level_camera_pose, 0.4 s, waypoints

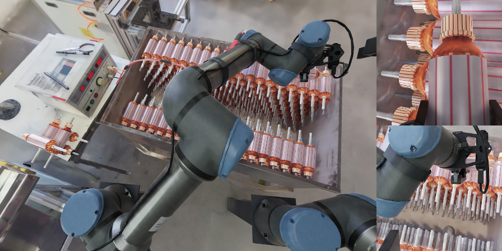R 389 309 261, 6 86 51, 99 -1 -11, 88. L 484 679 486, 43 88 19, -14 27 -95, 48. Camera 793, -4 94 34, 100 4 0
R597577315506586551599499489088 L621670372543588519486527405048

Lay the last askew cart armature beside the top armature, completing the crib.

L617649370542588520490526404008
